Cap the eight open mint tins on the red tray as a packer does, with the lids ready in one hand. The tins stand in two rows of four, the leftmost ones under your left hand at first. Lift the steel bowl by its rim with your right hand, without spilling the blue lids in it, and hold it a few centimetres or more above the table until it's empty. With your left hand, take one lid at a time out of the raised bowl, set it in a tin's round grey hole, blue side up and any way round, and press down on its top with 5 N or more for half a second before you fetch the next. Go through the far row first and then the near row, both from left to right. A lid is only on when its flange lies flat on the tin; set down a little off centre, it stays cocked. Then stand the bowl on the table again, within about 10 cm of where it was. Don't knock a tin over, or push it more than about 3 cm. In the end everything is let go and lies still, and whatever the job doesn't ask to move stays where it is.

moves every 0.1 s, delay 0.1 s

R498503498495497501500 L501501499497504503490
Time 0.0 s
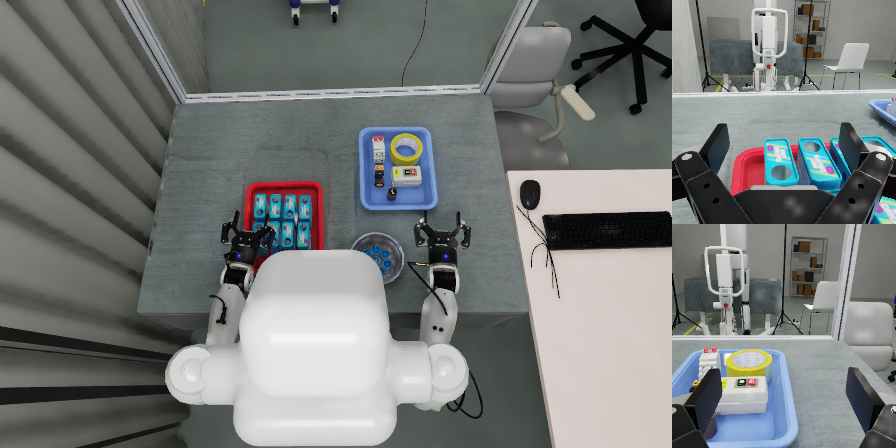C569 R573764366506500600600495494088e554761248 L439772369512497599401502512089e422761250

R496506497491494502500 L503502498494508506490
R495509494486490502483 L503501498491512510494
R494512493481487503483e532494497 L505501497489516513500
R494511492480487503489e535492501 L504500497489517514487
R492512492480486502500 L503501497488517514487
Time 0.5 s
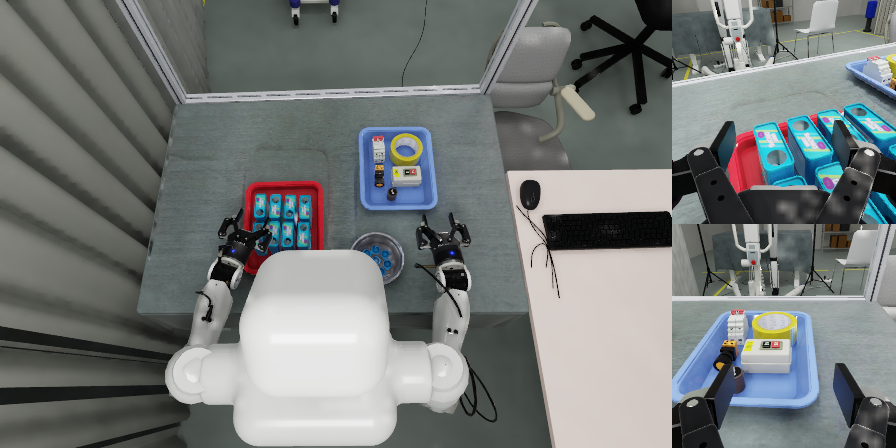C569 R570770363489525596599502511073e562760247 L441774368530517594406490532078e412758253

R492511493481486503485 L503500498488518514491
R493509494481486503485 L503499498489518514500
R493511494480486503491 L503499498489517514487
R494510495480486503500 L504499498488517513487
R494510495481486503485 L503500499488517513492
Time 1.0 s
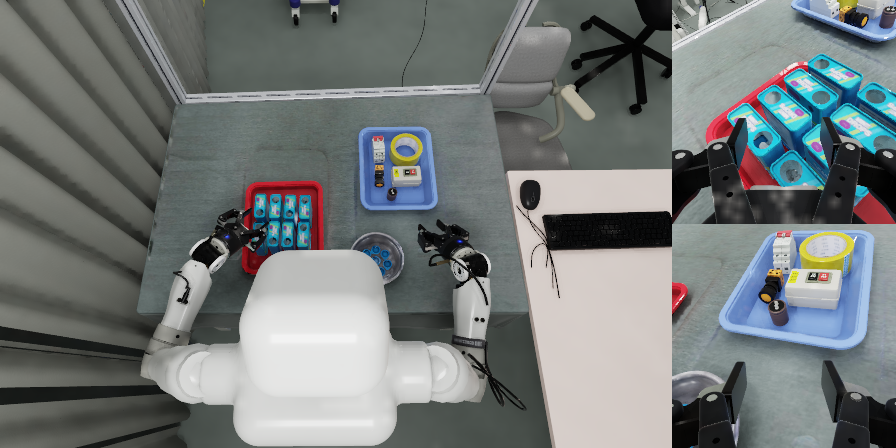C569 R565778357463558573593518533058e577755255 L444777365550548572426482565059e398749264

R494510495481487503485 L502500500489517514500
R494511494480487503491 L502499500489517514486e483471539
R493509495480486503500 L503498500489517514486e485468541
R494509496481486504486 L499498500489517515492
R494508497481486504486 L502498501489517514500
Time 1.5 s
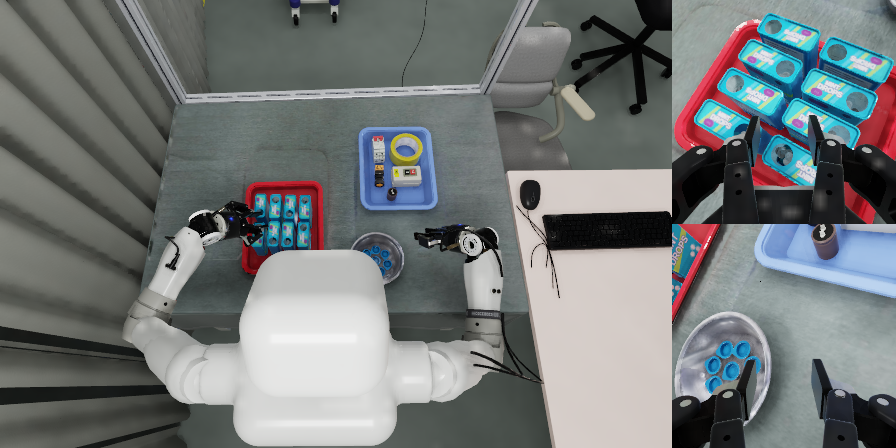C569 R561784352444576534580540545041e585748270 L446779361553575539456486588043e391737283

R494508498481487503492e512476539 L503499501489516513492
R494506500482488503500e509474541 L505498501490515511492e495444547
R492515498490493500500 L498496503494511509495
R483522500 L494494506497507508500
R479526497 L498496504499503504500
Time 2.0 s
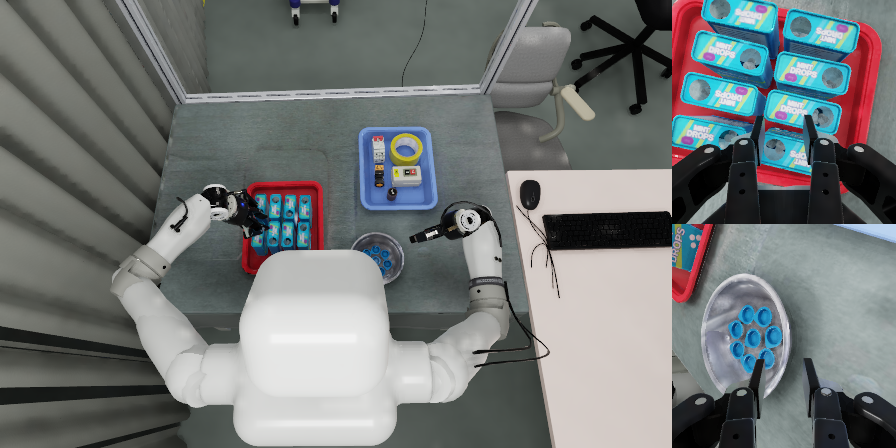C569 R556790350437578502570555546030e587740286 L448780359544589510481498598035e390720301

R481523498e497501503 L499497503
R489513499e503497502
R500503499 Le499493503
Le499493503
hold
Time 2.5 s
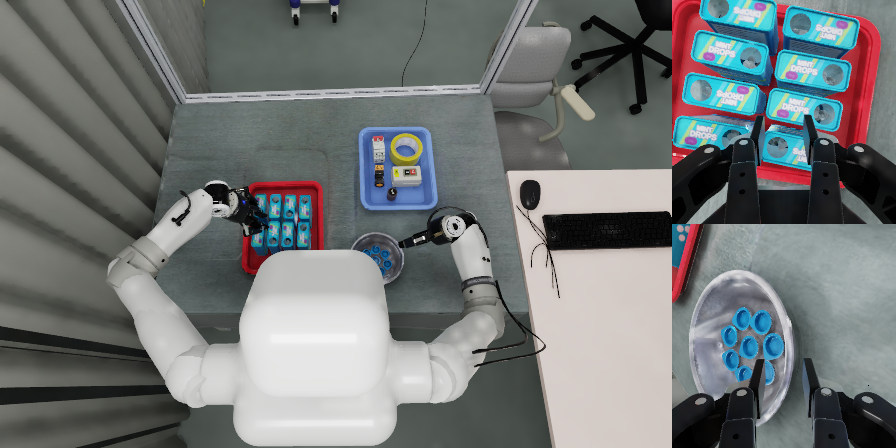C569 R550798349437578501569556546030e585742286 L447779360543590509483498599035e391715304

hold
hold
hold
hold
hold
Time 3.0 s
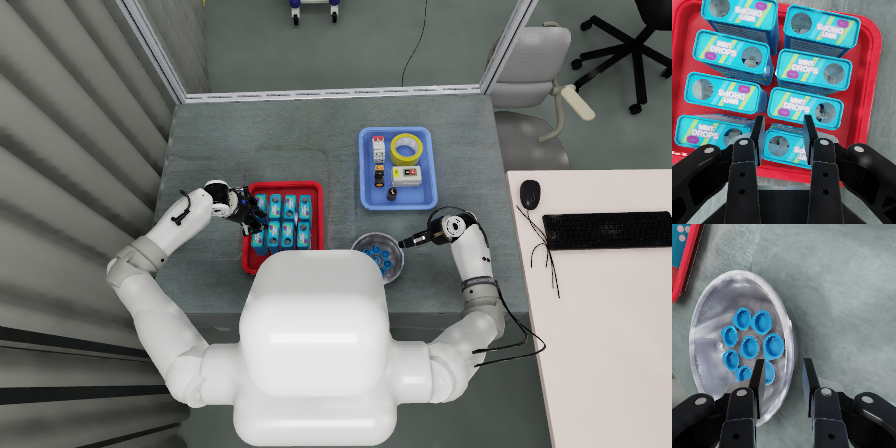C569 R550798349437578501569556546030e585742286 L447779360542590509483498599035e390715304

hold
hold
R494507500
R488514500
R487516499
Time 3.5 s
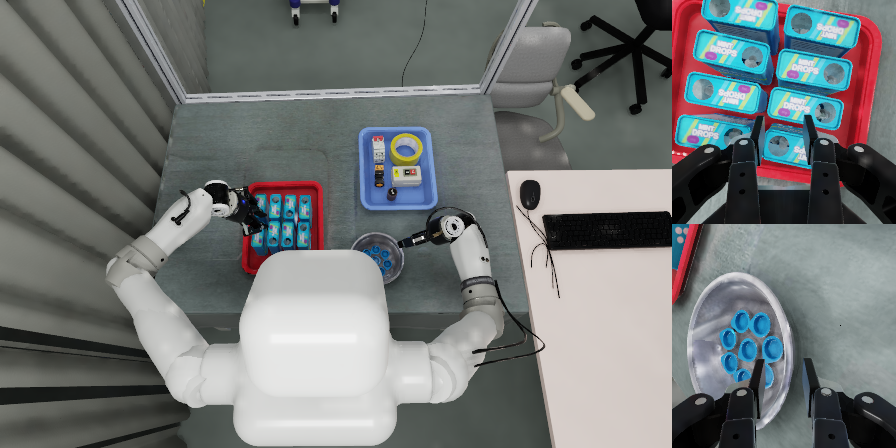C569 R549800349437578501569556546030e585742287 L447779360542590509483498599035e390714304

R489513500
R490511500
R490511499e498499504
R494507499500500500495e501498503
R501502499499500499495
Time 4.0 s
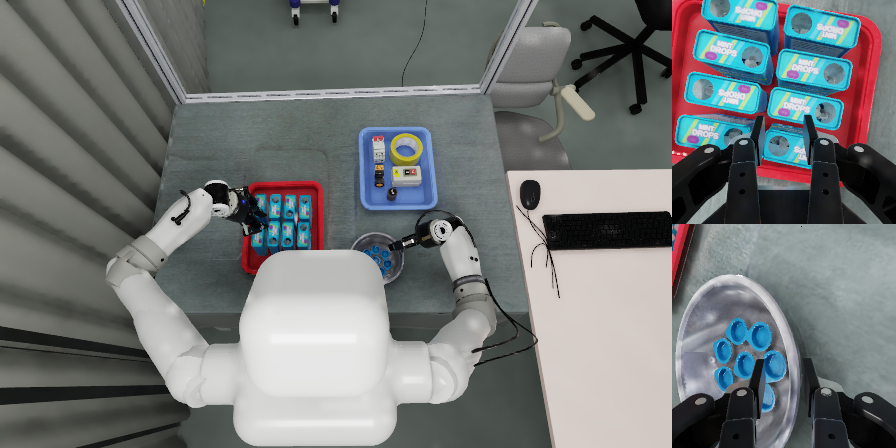C569 R543805349436577501569556546030e581743288 L447779360542590509483498599035e390714304

R501500500500500500493
R500501500500500500493
R501501500500500500493
R500501500500500500493
R500500500500500500493
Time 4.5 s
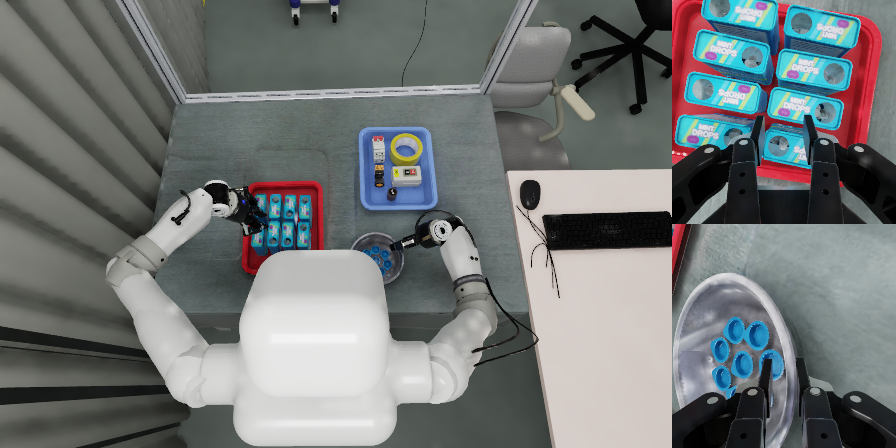C569 R544806349437577501569556546018e581743288 L447779360542590509483498599035e390714304

R500500500500500500493
R500500500500500500494
R500500500500500500495
R500500500500500500495
R500500500500500500495
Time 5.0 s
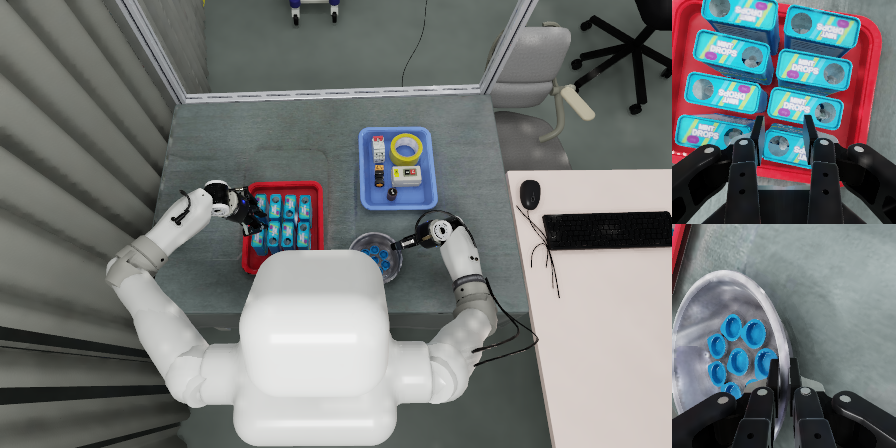C569 R544806349437577501569556546009e581743288 L447779360542590509483498599035e390714304

R500500500500500500495
R500500500500500500495
R500500500500500500495
R500500500500500500495
R500500500500500500507
hold
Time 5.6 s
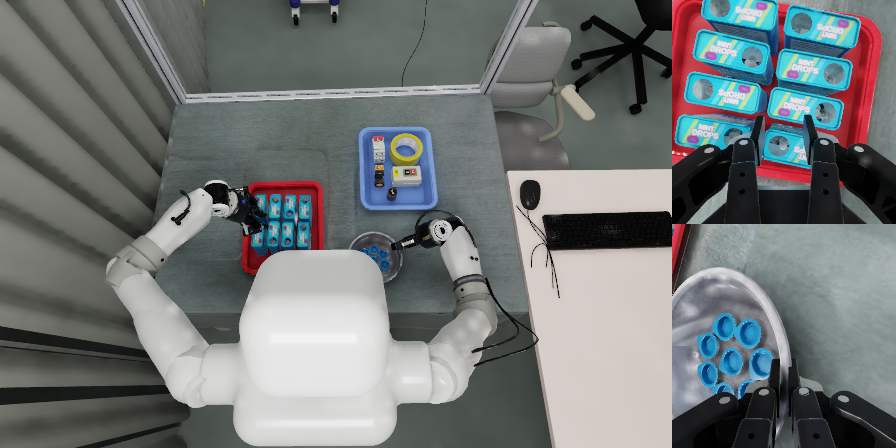C569 R544806349437577501569556546008e582743288 L447779360542590509483498599035e390714304

hold
hold
R500493500500500500490 L512501497
R500487500 L523501494500501500500
R499479500 L531502490500503499500
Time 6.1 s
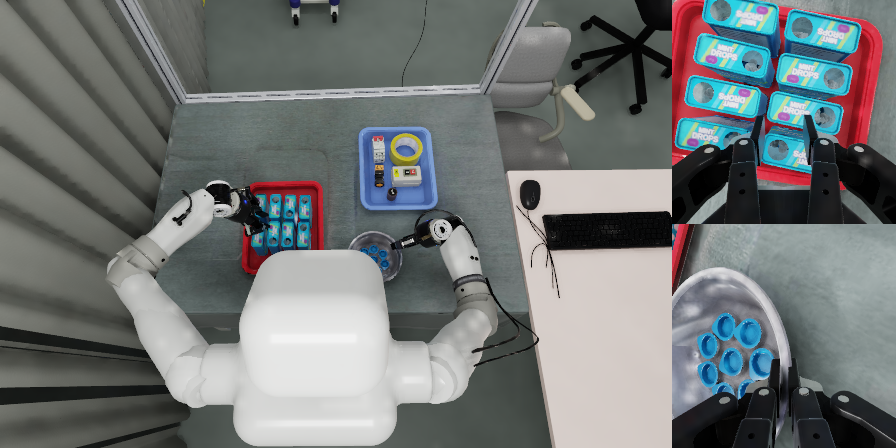C569 R543804349437578501569556546008e582743288 L450779360542590510482497598035e391715305

R498473500 L533503489500503500500
R486476503501500499493 L534503489e513499511
R476483505502500498493 L535502489499503500500e514498512
R465491505503499498493 L533500491500503500500
R460496506504499498493e488503508 L534501491500503499500
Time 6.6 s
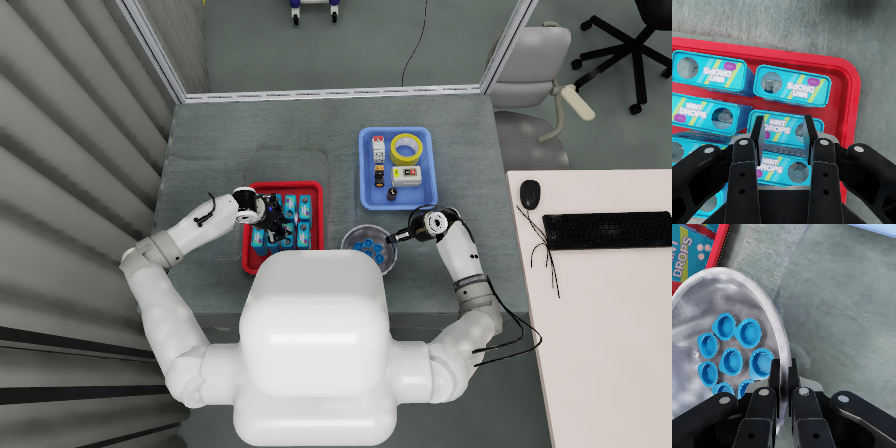C569 R538794351438579502571554545008e584742287 L465780355542590508486498599035e396716308

R460497506504499498493e487503509 L534502490500503500500
R465498506503499497493 L534503489
R472498505 L534503489500503500500
R480497504502499500493 L534503489500503499500
R491498502 L529502491500502500500
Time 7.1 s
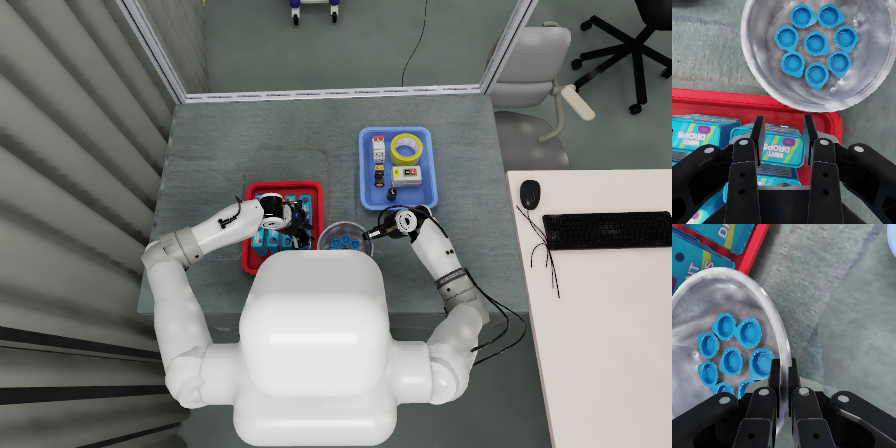C569 R520793353442581506573549549008e577745291 L482781351543590507489497599035e406719313

R496499500 L524502491
L514501495
L505501498
hold
hold
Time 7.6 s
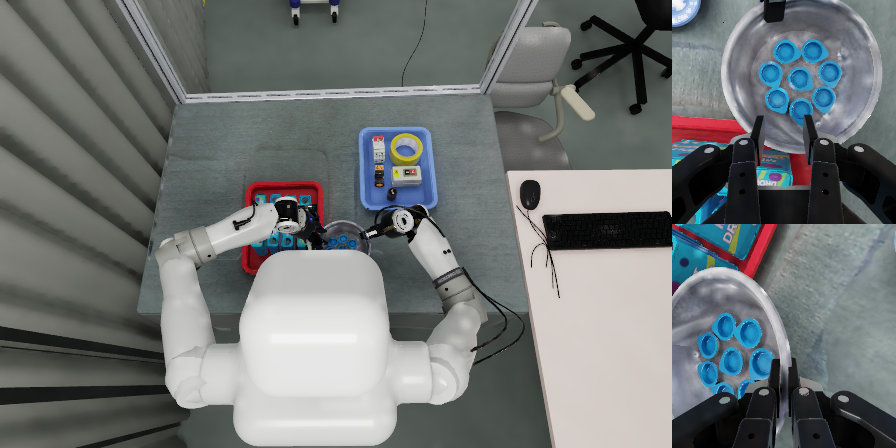C569 R518793354442581507573548549008e576745291 L491781348543590506491497600035e413721315

L510506497
L521512494
L528515490
L530516490
L523519492
L516521494
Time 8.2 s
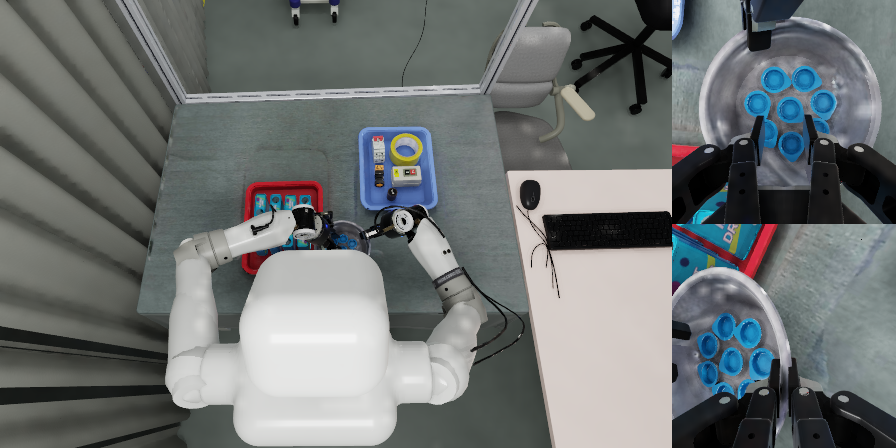C569 R518793354442581507573548549008e575745291 L502788345543590507491497600035e421726315

L507522497
L503521498
L500516498
L501511498
L501505499
